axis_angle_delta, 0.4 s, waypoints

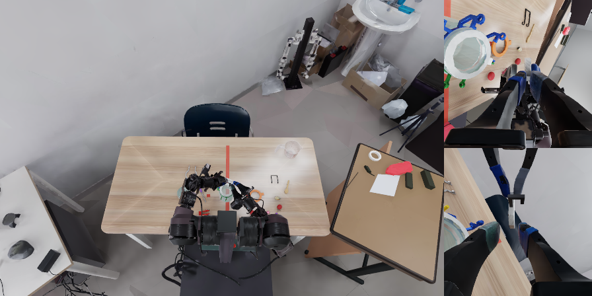R 300 -26 158, 76 64 15, 25 -49 83, 20. L 304 8 180, 28 -79 -55, 25 -49 84, 5. Camera -195 22 1337, 51 1 -86, 2 -100 0

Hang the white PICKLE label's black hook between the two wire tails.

right position: 0.7 0.4 0.2; rotation: -0.43 -0.39 -0.81 0.3; gripper: 1.9
left position: 0.0 0.0 0.0; rotation: 0.18 -0.83 -0.52 0.1; gripper: 0.0
